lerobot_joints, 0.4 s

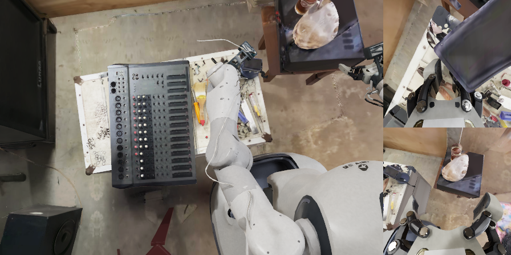R joints -100 -77 94 -127 -77 -4 64, 457 -247 237, 82 11 -57, 14 -99 2, 126. L joints 44 -84 -36 -26 74 -33 -18, 573 118 17, 37 -40 -84, -84 -53 -12, 15. Camera 210 382 1275, 12 -3 -99, -21 -98 0
{"right_j1.pos": -99.8, "right_j2.pos": -77.2, "right_j3.pos": 93.9, "right_j4.pos": -127.1, "right_j5.pos": -77.1, "right_j6.pos": -3.5, "right_j7.pos": 64.1, "right_grip.pos": 100, "left_j1.pos": 44.0, "left_j2.pos": -84.5, "left_j3.pos": -36.2, "left_j4.pos": -25.7, "left_j5.pos": 74.1, "left_j6.pos": -33.5, "left_j7.pos": -17.6, "left_grip.pos": 12}

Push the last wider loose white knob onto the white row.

{"right_j1.pos": -99.8, "right_j2.pos": -77.2, "right_j3.pos": 93.9, "right_j4.pos": -127.1, "right_j5.pos": -77.1, "right_j6.pos": -3.5, "right_j7.pos": 64.1, "right_grip.pos": 100, "left_j1.pos": 43.5, "left_j2.pos": -85.0, "left_j3.pos": -36.1, "left_j4.pos": -24.4, "left_j5.pos": 74.1, "left_j6.pos": -34.0, "left_j7.pos": -17.6, "left_grip.pos": 0}
